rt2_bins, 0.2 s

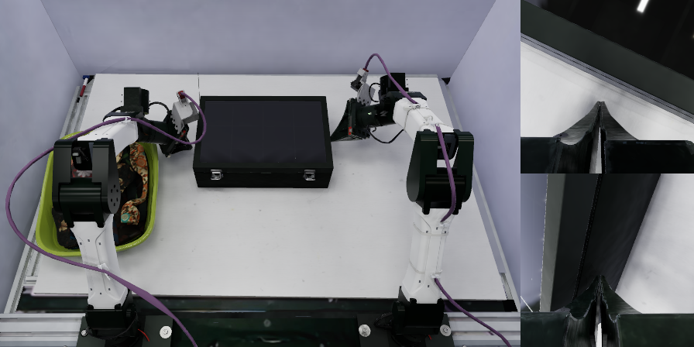R 492 -192 70, 32 70 -64, 23 -71 -67, 0. L 479 202 48, 33 -72 -61, -91 -41 -2, 0. Camera -162 12 949, 52 0 -85, -1 -100 0

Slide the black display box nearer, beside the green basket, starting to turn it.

0 126 135 129 131 129 131 253 126 121 129 125 129 124 255
